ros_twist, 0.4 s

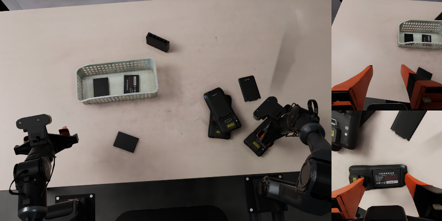R 201 -349 42, 14 2 -99, 62 -78 7, 92. L 222 319 167, 57 6 -82, 9 -100 -1, 67. Camera 2 17 1105, 26 -3 -96, -10 -99 0

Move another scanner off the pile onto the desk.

right_twist: {linear: {x: 0.002, y: -0.001, z: 0.032}, angular: {x: 0.00, y: -0.01, z: 0.00}}
right_gripper: {position: 0.092}
left_twist: {linear: {x: 0.000, y: 0.000, z: 0.000}, angular: {x: 0.00, y: 0.00, z: 0.00}}
left_gripper: {position: 0.068}
